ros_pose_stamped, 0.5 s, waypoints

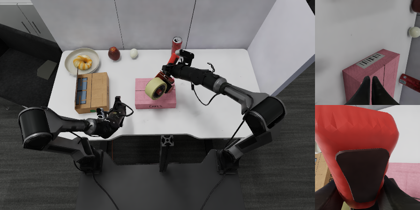R 360 -38 234, 62 54 -57, 19 -80 -56, 32. L 226 174 117, 75 -9 -66, 66 2 75, 0. Camera -187 14 934, 46 -1 -89, 0 -100 1
right_pose: {position: {x: 0.3596, y: -0.0379, z: 0.2342}, orientation: {x: -0.885, y: 0.015, z: -0.344, w: 0.313}}
right_gripper: {position: 0.0322}
left_pose: {position: {x: 0.2265, y: 0.1740, z: 0.1170}, orientation: {x: 0.651, y: 0.637, z: 0.258, w: 0.324}}
left_gripper: {position: 0.0000}

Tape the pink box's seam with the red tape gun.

right_pose: {position: {x: 0.3722, y: 0.0006, z: 0.2239}, orientation: {x: -0.811, y: 0.236, z: -0.328, w: 0.423}}
right_gripper: {position: 0.0000}
left_pose: {position: {x: 0.2265, y: 0.1740, z: 0.1170}, orientation: {x: 0.651, y: 0.636, z: 0.258, w: 0.323}}
